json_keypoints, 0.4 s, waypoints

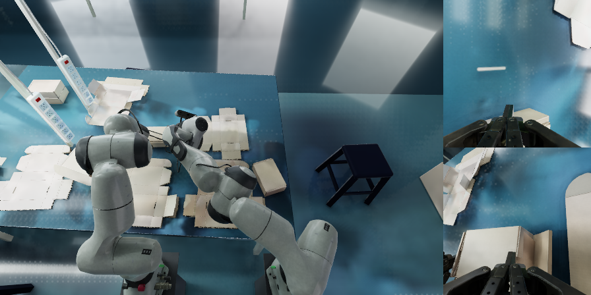R 714 276 77, 43 54 -72, 15 -83 -54, 0. L 696 480 44, 50 3 -87, 87 7 50, 0. Camera -138 -7 1170, 56 0 -83, 1 -100 1
{"right": {"points": [662.6, 211.1, 163.6, 712.7, 284.2, 82.2, 715.6, 267.6, 71.5]}, "left": {"points": [636.4, 475.5, 147.9, 704.5, 480.4, 48.7, 687.2, 479.1, 38.8]}}

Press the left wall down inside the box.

{"right": {"points": [655.0, 208.6, 171.8, 709.3, 269.2, 83.1, 711.7, 251.3, 74.6]}, "left": {"points": [636.3, 475.7, 147.8, 704.6, 480.5, 48.7, 687.1, 479.2, 38.7]}}
